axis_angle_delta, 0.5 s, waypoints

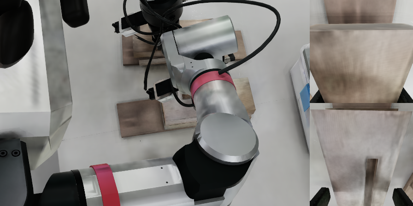R 346 46 86, 18 -1 -98, 3 100 0, 85. L 295 220 59, 12 -2 -99, 12 99 0, 81. Camera 161 -311 988, 7 37 -93, 98 -19 0

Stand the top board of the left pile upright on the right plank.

right position: 0.0 0.0 0.3; rotation: 0.29 0.48 -0.83 0.2; gripper: 8.6
left position: 0.0 0.0 0.0; rotation: 0.03 -0.98 -0.17 0.3; gripper: 6.9
